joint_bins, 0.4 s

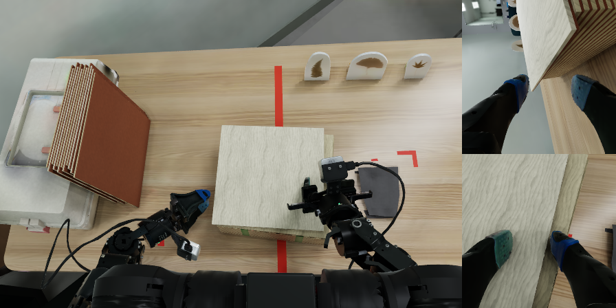R joints -4 31 -45 96 36 -28 -15, 278 -89 89, 74 20 -65, 18 -98 -10, 35. L joints 4 -36 24 52 59 40 -50, 242 153 82, 58 -78 -25, -14 21 -97, 43. Camera 1 5 928, 37 10 -92, 2 -99 -11

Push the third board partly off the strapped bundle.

127 106 130 125 105 123 117 91 128 128 128 128 128 128 128 117
